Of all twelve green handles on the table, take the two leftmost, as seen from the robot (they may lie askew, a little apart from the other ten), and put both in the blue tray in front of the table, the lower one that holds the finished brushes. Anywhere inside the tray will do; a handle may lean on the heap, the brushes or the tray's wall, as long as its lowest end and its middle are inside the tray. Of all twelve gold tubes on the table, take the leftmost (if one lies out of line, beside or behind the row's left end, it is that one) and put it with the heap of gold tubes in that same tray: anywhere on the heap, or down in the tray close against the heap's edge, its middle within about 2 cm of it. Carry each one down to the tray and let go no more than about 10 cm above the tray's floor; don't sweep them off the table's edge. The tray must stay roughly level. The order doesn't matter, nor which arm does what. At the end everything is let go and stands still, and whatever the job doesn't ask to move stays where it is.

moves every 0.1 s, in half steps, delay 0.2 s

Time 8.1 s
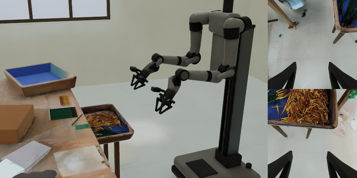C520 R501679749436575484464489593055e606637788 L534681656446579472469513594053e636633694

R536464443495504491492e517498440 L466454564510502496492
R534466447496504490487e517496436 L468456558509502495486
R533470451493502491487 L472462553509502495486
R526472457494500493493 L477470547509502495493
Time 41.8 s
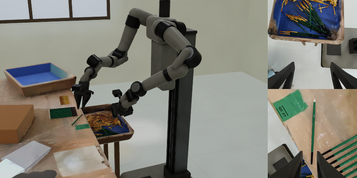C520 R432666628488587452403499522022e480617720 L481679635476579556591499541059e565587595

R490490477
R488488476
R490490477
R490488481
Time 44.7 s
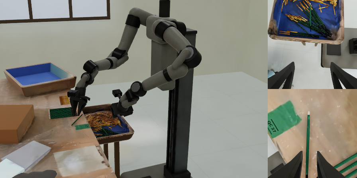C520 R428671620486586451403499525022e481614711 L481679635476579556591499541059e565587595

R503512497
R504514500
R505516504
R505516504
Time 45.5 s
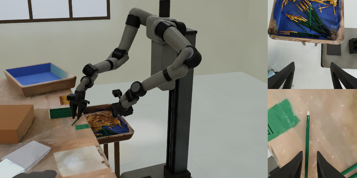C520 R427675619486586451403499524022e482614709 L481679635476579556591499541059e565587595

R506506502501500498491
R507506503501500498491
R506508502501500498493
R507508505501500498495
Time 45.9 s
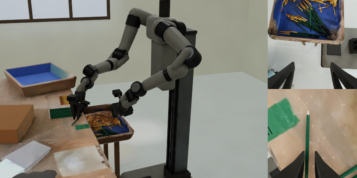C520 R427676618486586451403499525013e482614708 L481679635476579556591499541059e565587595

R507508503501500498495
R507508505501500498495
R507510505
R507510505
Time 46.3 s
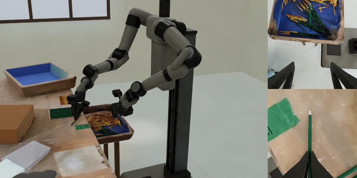C520 R427676618486586451403499525004e482614708 L481679635476579556591499541059e565587595

R507510503
R507508505501500498506
R507508505
R507510505
R507510503
R507510505
R507508505
R507508505
R507510505
R507510503
R507510505
R507508505
R507508505
R507510505
R507510505
R507510505
R507508505
R507508503
R507510505
R507508505
R507508503
R507508505
R507508505
R507508505
R507508505
R507510505
R504490506
R503468503
R510442519
R520424532
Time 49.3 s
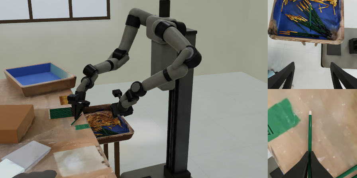C520 R428675619486586451403499526004e482615710 L481679635476579556591499541059e565587595

R525446551
R532486566503498499500
R539508574504498495500
R529514551504498495500
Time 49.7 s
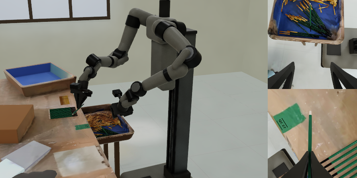C520 R431662625485585450403498525004e481617718 L481679635476579556591499541059e565587595

R528508548
R538498552
R544504567
R529512551
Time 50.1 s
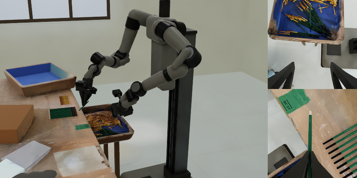C520 R437662635486586450403499525004e483621729 L481679635476579556591499541059e565587595

R528512548503498497500e507502548
R534506555e509500559
R538510571504496500500
R527514550
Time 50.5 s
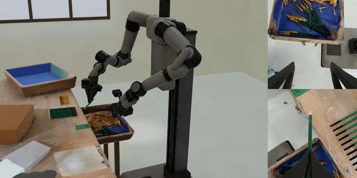C520 R443663645488586450403500524004e486624739 L481679635476579556591499541059e565587595

R526516547
R533516552
R535526570
R519522549
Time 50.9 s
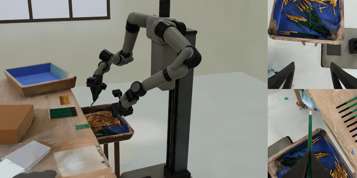C520 R449665655488586451402500522004e489625750 L481679635476579556591499541059e565587595

R516526541
R517532543498498499500
R523546561
R520534542e513484544
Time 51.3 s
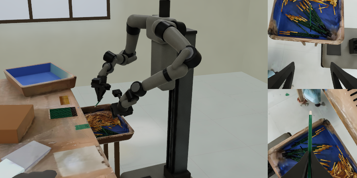C520 R453670665489586451402500522004e495625759 L481679635476579556591499541059e565587595

R514536529e506484533
R502546533499496502500
R506564545
R509548536
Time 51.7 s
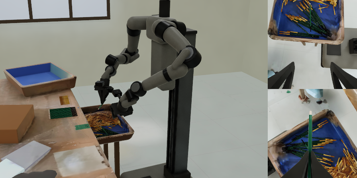C520 R456677672490586450402501521004e499624768 L481679635476579556591499541059e565587595

R503544525
R496552522
R496572533
R505550526
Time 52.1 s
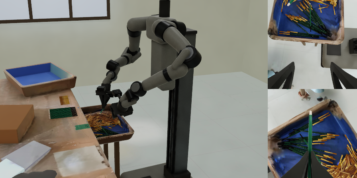C520 R457687678490586450402500520004e502623772 L481679635476579556591499541059e565587595

R503544520
R496552520
R496570531503498499500
R506546517
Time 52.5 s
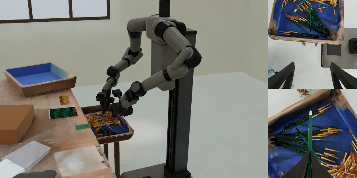C520 R456698682489586451402500520004e504624773 L481679635476579556591499541059e565587595

R501532503
R496532499
R500540506
R500530506
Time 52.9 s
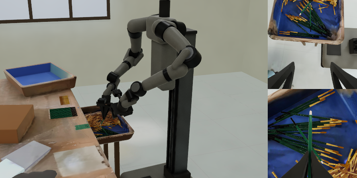C520 R456708686490587452402500519004e505625772 L481679635476579556591499541059e565587595

R498520499
R496514499
R499514497
R500512496
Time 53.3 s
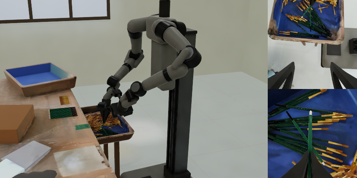C520 R456715688490587452402500519004e506627770 L481679635476579556591499541059e565587595

R501512496
R499512497
R499512497
R500506496
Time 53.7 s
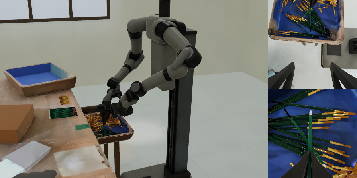C520 R456718688490587452402500519004e507628769 L481679635476579556591499541059e565587595

R500500496
R500498496
hold
hold
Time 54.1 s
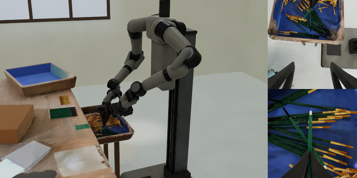C520 R456719688490587452402500520004e507628768 L481679635476579556591499541059e565587595

R499498497
hold
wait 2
R499498497500500500520
R498498499500500500520
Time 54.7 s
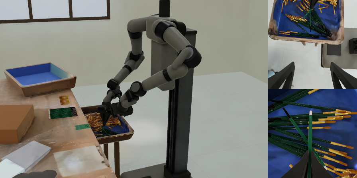C520 R456719688491587452402500519004e507628768 L481679635476579556591499541059e565587595

R500498500500500500514
hold
hold
hold
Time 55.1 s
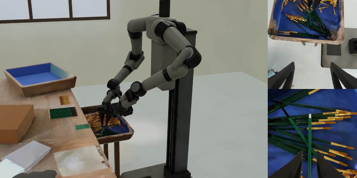C520 R456719688491587451402500519022e507628768 L481679635476579556591499541059e565587595

hold
R498476506
R498452510
R496422531
R494408552
R495422584504500500508
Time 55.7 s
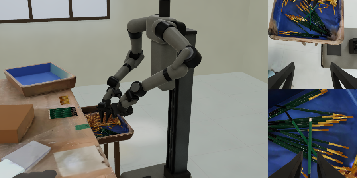C520 R456712688491586450402501519022e506625772 L481679635476579556591499541059e565587595

R492442602504500500508
R496472602505500498515
R499490588505498498511
R500492575503498499507
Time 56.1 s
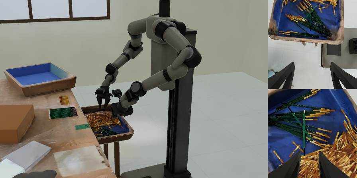C520 R453697703491586450402501520031e505613786 L481679635476579556591499541059e565587595

R500494549
R499494551503500499509
R499490558498502499509
R489490582504500501506e463412522
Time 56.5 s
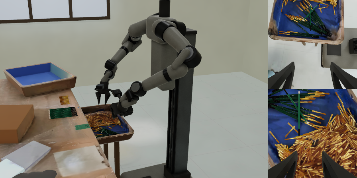C520 R452695715491587451402501519040e503602793 L481679635476579556591499541059e565587595

R497496557e470438510
R497498557505500498509
R488488551500500500509
R487490559504500501506
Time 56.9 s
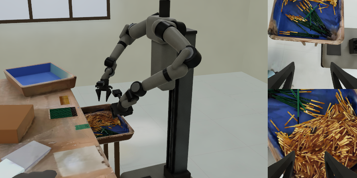C520 R451694726492587451402502519048e499590796 L481679635476579556591499541059e565587595

R491496555
R498496538
R502498533503502499505
R497496529502502501505
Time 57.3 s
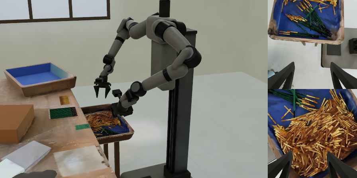C520 R449692735492587451402501518054e495581796 L481679635476579556591499541059e565587595

R496496522
R494498521
R496496520
R496496520
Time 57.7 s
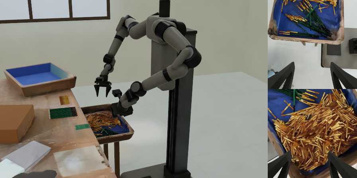C520 R449692739492587451402501518058e493578796 L481679635476579556591499541059e565587595

R494494519
R493494512
R497496507
R499498504
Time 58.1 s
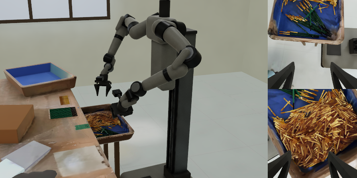C520 R449691742492587451402501519058e492576795 L481679635476579556591499541059e565587595

R497496503
R497496503
R497496503
R497496503
R497496503
R497498503
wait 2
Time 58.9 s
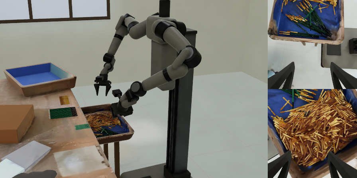C520 R448691743492587451402501519058e492575795 L481679635476579556591499541059e565587595

hold
hold
hold
hold
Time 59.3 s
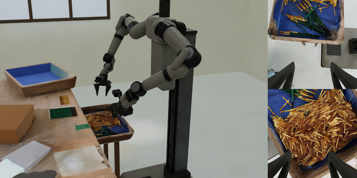C520 R448691743492587452402501519058e492575795 L481679635476579556591499541059e565587595

hold
hold
hold
hold
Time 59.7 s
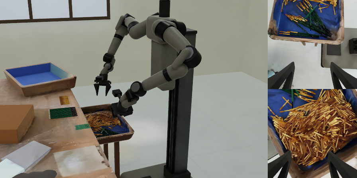C520 R448691743492587452402501519058e492575795 L481679635476579556591499541059e565587595

hold
hold
hold
hold
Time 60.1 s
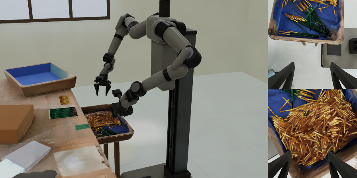C520 R448691743492587452402501519058e492575795 L481679635476579556591499541059e565587595

done
